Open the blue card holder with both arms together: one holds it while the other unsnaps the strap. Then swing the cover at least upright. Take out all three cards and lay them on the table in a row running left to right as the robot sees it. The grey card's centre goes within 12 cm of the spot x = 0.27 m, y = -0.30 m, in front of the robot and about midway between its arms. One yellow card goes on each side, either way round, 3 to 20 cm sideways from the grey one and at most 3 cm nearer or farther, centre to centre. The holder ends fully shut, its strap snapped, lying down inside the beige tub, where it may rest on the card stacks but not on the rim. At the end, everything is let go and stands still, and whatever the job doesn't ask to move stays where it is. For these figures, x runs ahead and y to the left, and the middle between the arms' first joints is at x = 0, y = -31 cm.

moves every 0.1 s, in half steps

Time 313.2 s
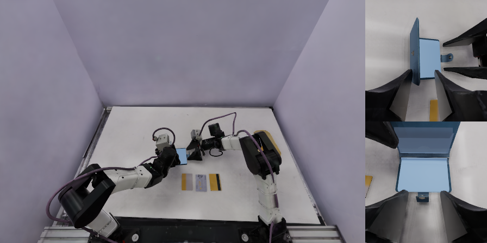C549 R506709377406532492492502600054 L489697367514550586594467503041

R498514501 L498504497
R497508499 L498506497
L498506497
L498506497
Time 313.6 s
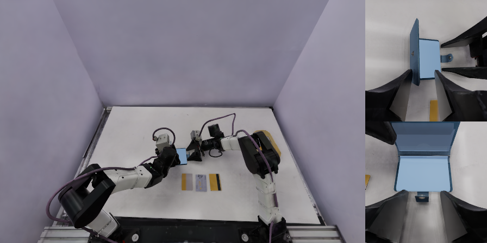C549 R505710377405532492492502600054 L489696368514550586594467503041

L498506497
L498506497
L498506497
L498506497
L504502500498496501500
L508496502500492500500
L515496503500492500500
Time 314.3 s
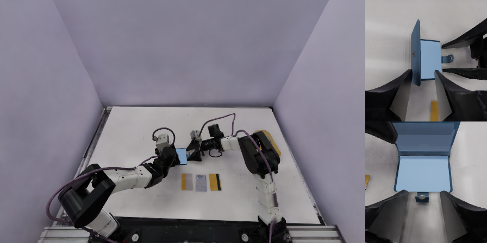C549 R505710377405531492492502600054 L489696368513549586595468504041

L521498504499492498500
L533500504
L533508504
L532514502
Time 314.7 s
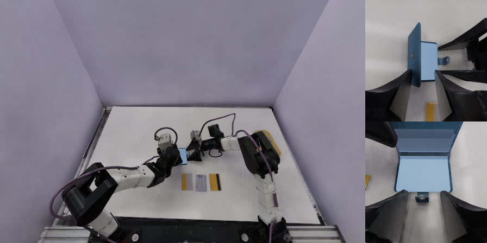C549 R505710377405531492492502600054 L491696369511548587595468505041

L532514502
L532516500
L533514501
L526510501
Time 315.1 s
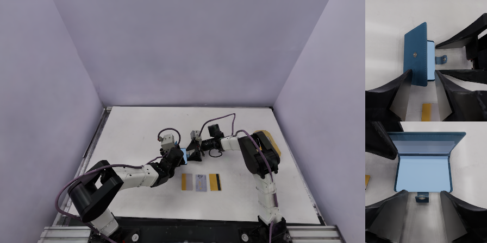C549 R505710377405531492492502600054 L494697368511549587595469506041

L524510502
L524510502
L524510502
L527512503
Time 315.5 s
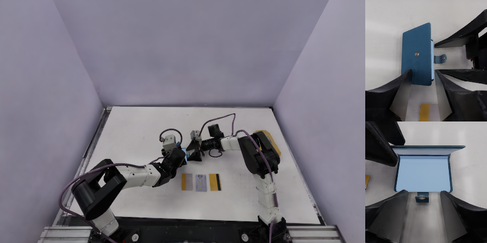C549 R505710377405531492492502600054 L495699368511549586595469506041

L525510504
L524506505
L521502504
L518498503
